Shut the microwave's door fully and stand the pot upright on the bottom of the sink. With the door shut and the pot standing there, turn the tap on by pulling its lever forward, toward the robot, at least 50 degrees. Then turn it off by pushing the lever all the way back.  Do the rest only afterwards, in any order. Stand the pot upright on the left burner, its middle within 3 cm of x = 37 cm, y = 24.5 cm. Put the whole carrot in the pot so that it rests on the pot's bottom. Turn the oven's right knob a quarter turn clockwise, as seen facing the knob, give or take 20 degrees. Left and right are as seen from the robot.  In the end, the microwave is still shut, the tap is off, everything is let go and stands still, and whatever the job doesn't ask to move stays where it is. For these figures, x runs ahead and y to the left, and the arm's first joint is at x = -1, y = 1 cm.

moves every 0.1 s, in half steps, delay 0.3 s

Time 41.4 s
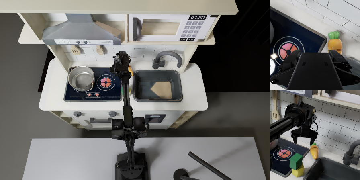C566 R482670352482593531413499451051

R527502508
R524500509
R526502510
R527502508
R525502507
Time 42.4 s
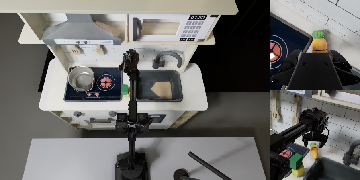C566 R491674357482593531414500450051

R509496500
R509496500
R509494500
R509494500
R509496500
R507498499
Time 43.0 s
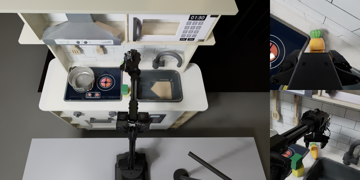C566 R492674357482593531413499450051

R504498500
hold
hold
hold
hold
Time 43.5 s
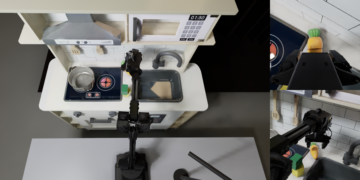C566 R494674357481593531413499450051

R494520504
R485538509
R483548512
R480554511498502499500
R483546508
R482536505
R485522504500498500494
R488512501500498500494
R489506499500498500488
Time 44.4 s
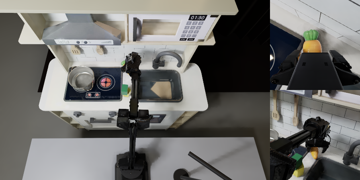C566 R493682360482593532412500452051

R489504499500500500488
R488504501500500500488
R488504501500498500488
R491504500500500500488
R494504499500500500494
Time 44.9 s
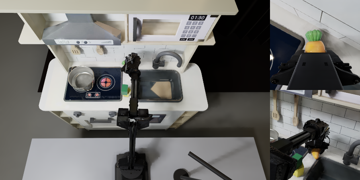C566 R493684360482593532412500452037

R494504499500498500494
R498484499498500499494
R501464498498500499504
R494452489
R487440485
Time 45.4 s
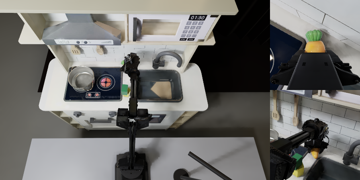C566 R492684361482593532413500451036

R478436470
R469426462
R466428454
R464432448
R482456468
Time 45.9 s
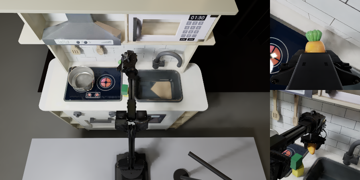C566 R488675357481594529413498451036

R495476487
R504492495
R506494496
R508494497
R508494497
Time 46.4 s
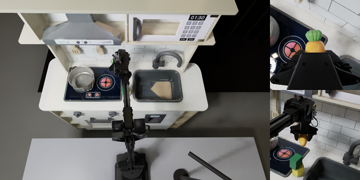C566 R481665350480593531414499450036

R505494498
R503494497
R503498499
hold
hold
hold
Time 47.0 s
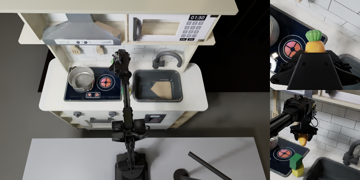C566 R482665350481593531413499450036

R473500496500504500500
R443502494500506500500
R423502491502502501500
R415502490502500501500
R418502491503502499500
R419504494
R417504493502500501500
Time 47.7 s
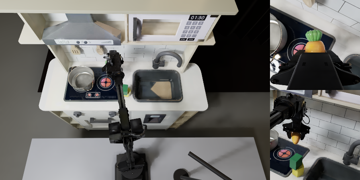C566 R473665348483594530410498456036

R418504496504504502500
R419506494
R417506493502500501500
R419512494500502500500
R422520493
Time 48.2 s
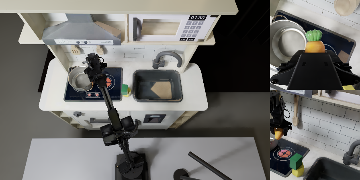C566 R456665345486594531408499461036

R440538492
R455548493
R474532499
R487532499
R493538501
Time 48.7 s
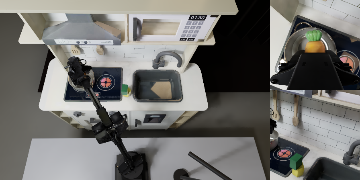C566 R440668344486594532407499463036

R496538500
R496530500
R496526500
R497522503
R497522503
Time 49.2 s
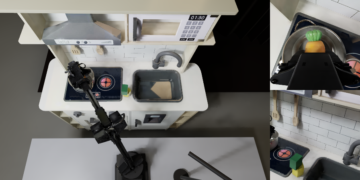C566 R438675344486594532407499463036

R497520501
R497522501
R497518503
R497512503502500501514
R497510503502502501513
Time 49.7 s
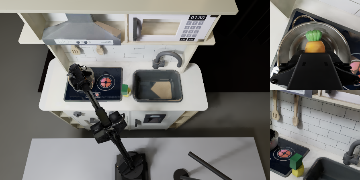C566 R438679343486594532407499462036

R497508503502500501508
R497506503
R497506503
R497506503
R497504501
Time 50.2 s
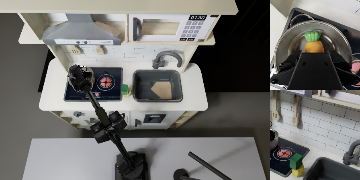C566 R438681344486593533407499464048

R498506499
hold
hold
hold
hold
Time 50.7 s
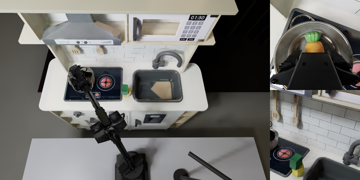C566 R438681344486593534407499463048

R500458500
R500416500
R501418478509504515482
R504442458517506530482
R507450446521506536490
R507452446520508538500
R508458449516510538500
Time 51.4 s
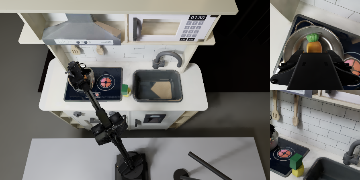C566 R439672342483592536407497464036

R510466450513512539500
R511470452513512539500
R512476455511514538500
R512484455509516537500
R513490453509516537500
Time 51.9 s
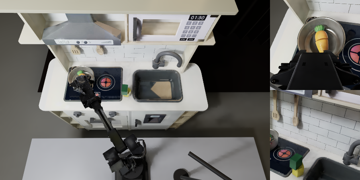C566 R441666330460576551409473470031

R512498450507516538500
R513504447505516537500
R515512448505516537500
R516518446502516538500
R520528447499518535500
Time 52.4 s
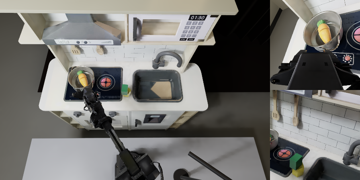C566 R444666319448557564417447480031

R520532447500518533500
R522538451500518529500
R523542455497520525500
R526548463496526523500
R529554469497528516500
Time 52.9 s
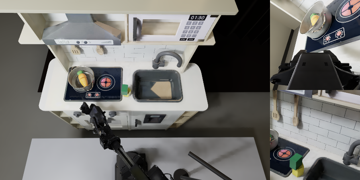C566 R450674307447539575434425492031

R529560476498526504500
R529566480499526493500
R531566485501524483500
R532564488504522476500
R519540491501514483500
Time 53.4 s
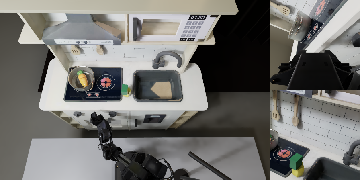C566 R458685300463529588446416505031

R518534495503512479500
R526528501511518476500
R518526499506512481500
R515522500507510484500
R518516504511514485500
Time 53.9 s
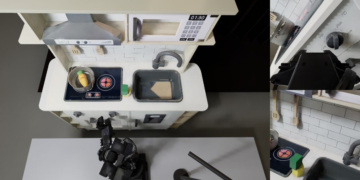C566 R465695299484528595435425511031

R518518504507514484500
R510512502504510491500
R505508502507508494500
R506506505510508493500
R508510506509510491500
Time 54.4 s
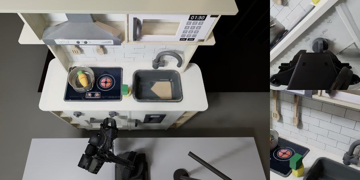C566 R471700299497523597424436513031

R511510505509512491500
R511510505509510491500
R505506502504506495500
R501502503
hold
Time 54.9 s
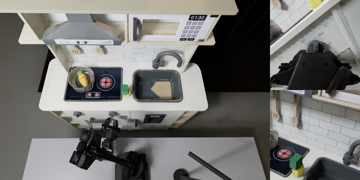C566 R473702299505515599419443513031

hold
R500502509
R500502515
R499502517
R501502518
R501500518
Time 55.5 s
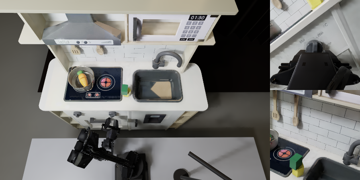C566 R473702300506514599419443513031

R502500519
R503500512
R503500508502502501495
R500498504502502501495
R501500503500502500490
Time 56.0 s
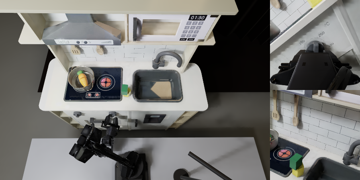C566 R473703303506514599420442514031

R501500503500502500490
R500500504499502502490
R501500503500502500491
R502500501500502500492
R500500500500500500494
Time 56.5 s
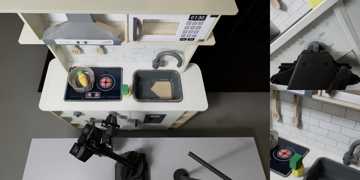C566 R473703304506514599420442513017

R497500501500500500495
R497500501500500500495
R500500500500500500495
R498500499503506546505
R498500499505512590500
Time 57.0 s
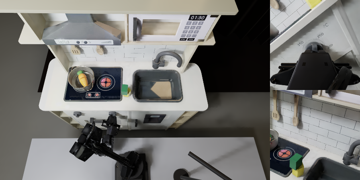C566 R474703304508514599420442515010

R500500500506514604500
R500500500508514603500
R500502500506514602500
R498500499506514602500
R500500500508514603500
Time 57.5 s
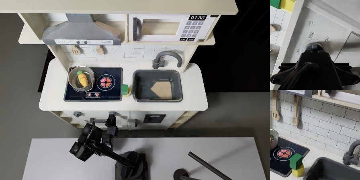C566 R474703304508514599469406516010

R500500500508514603500
R499498502505508557500
R497500501501502512500
hold
hold
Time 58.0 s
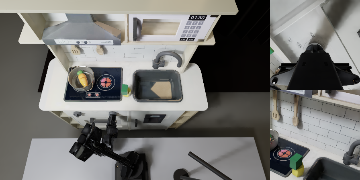C566 R473703304508514599557418507010

R499500497501500503520
R498500495501500503520
R500498480499500502513
R502496468
R492480465499496502523
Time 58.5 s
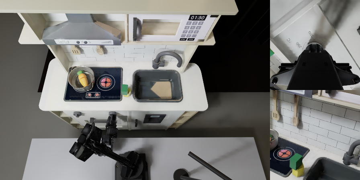C566 R473703304508514599559420507022

R489470466499494502522
R488454477499496502512
R488448483
R495466491
R498488495499498506500
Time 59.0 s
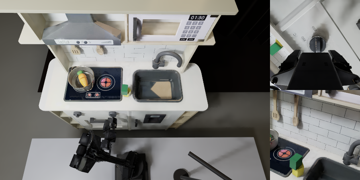C566 R472698298509513599560420505050

R504500495
R506504496
R504504495
R504504495
R503502497
hold
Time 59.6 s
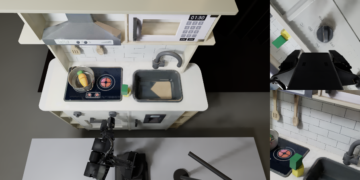C566 R470692297508512599562422505051

hold
hold
hold
hold
hold
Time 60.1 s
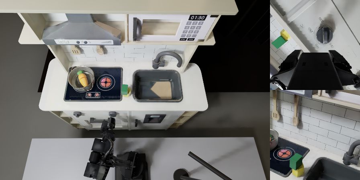C566 R471693297508513599561421506051

hold
hold
hold
hold
hold
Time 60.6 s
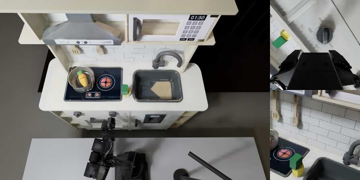C566 R471693297508513599561421506051

hold
hold
hold
hold
hold
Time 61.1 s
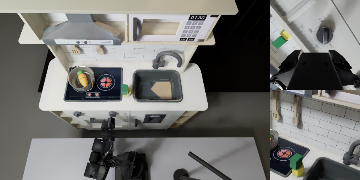C566 R471693297508513599561421506051

done
